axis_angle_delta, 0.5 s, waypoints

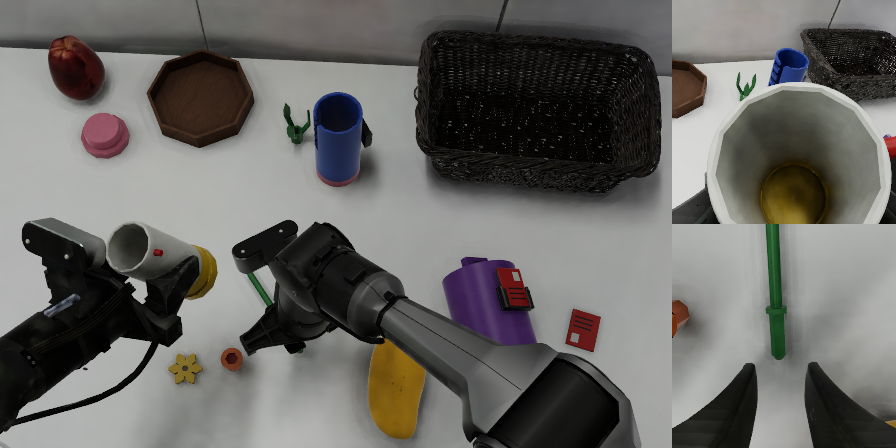R 282 44 61, 1 10 -100, 58 -81 -8, 27. L 283 162 251, 76 -47 -44, -39 -88 26, 48. Camera 16 -16 951, 41 3 -91, 7 -100 0

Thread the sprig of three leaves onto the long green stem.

right position: 0.2 0.3 -0.5; rotation: 0.05 -0.85 0.52 1.0; gripper: 2.7
left position: 0.0 0.0 0.0; gripper: 3.7
